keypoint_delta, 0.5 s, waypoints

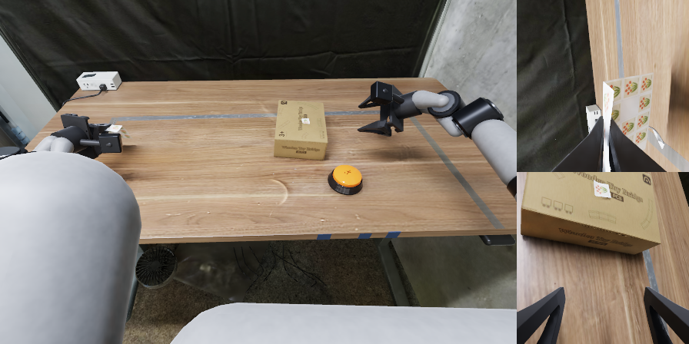R 281 397 581, -64 61 46, 12 -51 85, 66. L -403 404 553, 21 32 92, -8 95 -31, 3. Base. Camera 507, 0 72 69, 100 0 0

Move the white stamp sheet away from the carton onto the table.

R500500499500497507500501498 L490535494500520492504484504 B500500501
